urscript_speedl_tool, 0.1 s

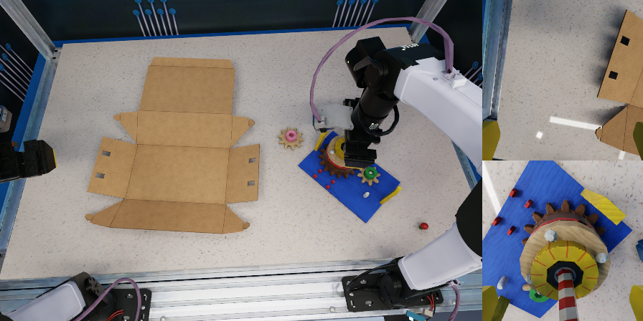R 240 588 323, -1 100 1, 12 -1 99, 92. L -423 505 225, -8 94 33, 97 0 23, 93. Camera 696, -1 91 42, 100 1 0

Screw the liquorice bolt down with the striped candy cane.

speedl(in_tool([0.002, 0.001, -0.011, 0.00, 0.00, 0.00]), a=5) # right
rq_move(0) # right
speedl(in_tool([0.000, 0.000, 0.000, 0.00, 0.00, 0.00]), a=5) # left
rq_move(0) # left
